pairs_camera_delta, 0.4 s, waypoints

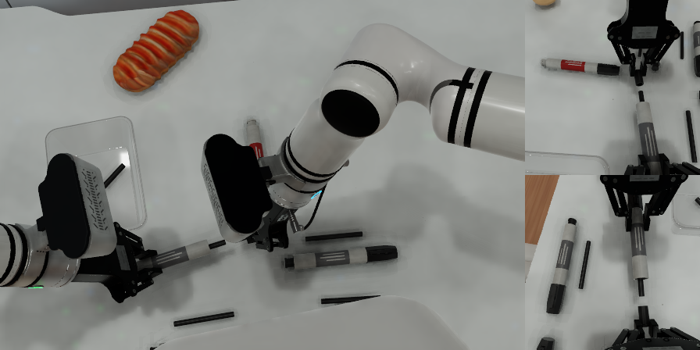R -11 71 749, -29 44 85, -31 -88 35, 12. L -139 109 730, 47 17 86, 32 88 -35, 18. Camera 774, 0 -37 -93

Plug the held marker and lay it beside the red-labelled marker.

R: position x=-8 y=+2 z=-1 rotation rx=-0.2 ry=+0.0 rz=+0.1 grip=-12 | L: position x=+0 y=+0 z=+0 rotation rx=+0.0 ry=-0.1 rz=+0.1 grip=-18
